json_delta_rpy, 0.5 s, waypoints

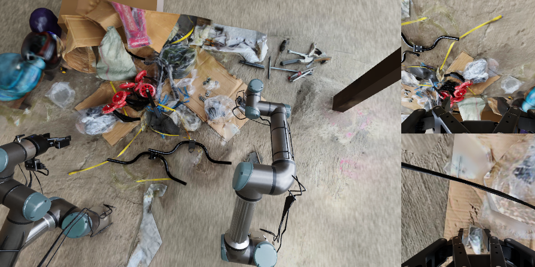R 785 -315 33, -1 0 -100, 48 88 0, 41. L 377 515 430, 50 1 -87, -2 100 0, 88. Camera 228 -118 1344, 26 4 -96, 14 -99 0

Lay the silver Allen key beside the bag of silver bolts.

{"right": {"position": {"x": -8.5, "y": 0.1, "z": 62.9}, "rotation": {"roll": 0.0, "pitch": -0.2, "yaw": 0.0}}}
